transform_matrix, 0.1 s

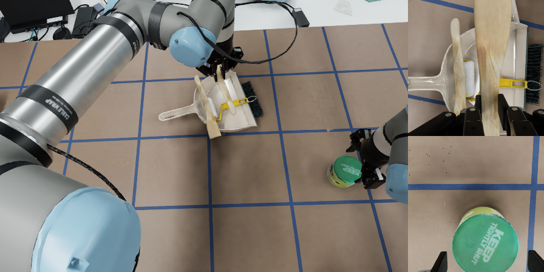R 398 -409 89, 0 0 -100, -100 -1 0, 88. L 655 -41 192, 1 -3 -100, 25 -97 3, 21. Camera 178 -17 824, 41 4 -91, -2 -100 -5
right matrix: 0.008 -1.000 0.001 0.398 -1.000 -0.008 -0.001 -0.409 0.001 -0.001 -1.000 0.089; gripper: 0.088
left matrix: 0.967 0.253 0.008 0.655 0.253 -0.967 -0.032 -0.041 0.000 0.033 -0.999 0.192; gripper: 0.021

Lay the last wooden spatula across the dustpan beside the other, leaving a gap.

right matrix: 0.006 -1.000 0.001 0.398 -1.000 -0.006 -0.001 -0.410 0.001 -0.001 -1.000 0.090; gripper: 0.087
left matrix: 0.968 0.253 0.006 0.655 0.253 -0.967 -0.031 -0.041 -0.002 0.031 -1.000 0.187; gripper: 0.000
